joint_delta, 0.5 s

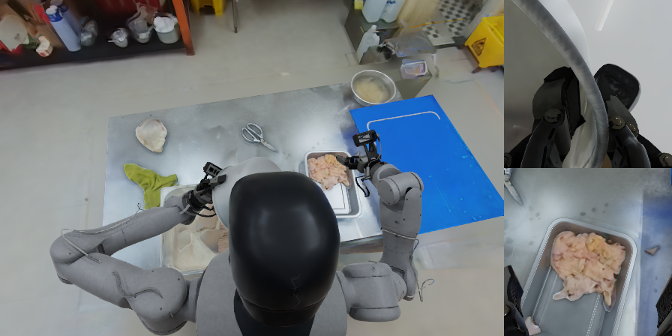R joints -78 -51 112 -126 -37 -4 78, 455 -344 250, 79 22 -57, 27 -96 0, 121. L joints 16 -23 14 -118 -120 -47 -65, 310 102 391, 16 -71 68, 25 70 67, 8. Camera 11 32 1120, 42 -1 -91, -4 -100 -1

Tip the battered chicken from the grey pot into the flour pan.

L504500502499498499501492
